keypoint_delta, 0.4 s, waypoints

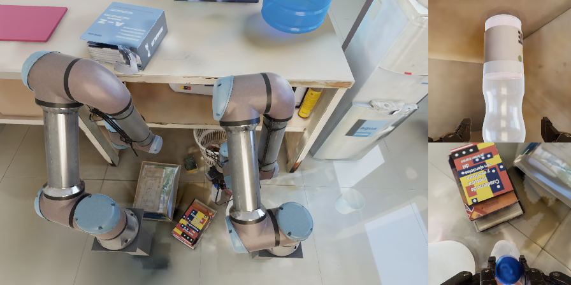R 36 1157 471, -14 98 -10, -59 0 81, 32. L -478 788 824, -39 15 91, -92 0 -39, 87. Camera 1362, 2 85 53, 100 -2 0

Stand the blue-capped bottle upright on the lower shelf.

R475434505481499525518499475 L500500500496500498504500502
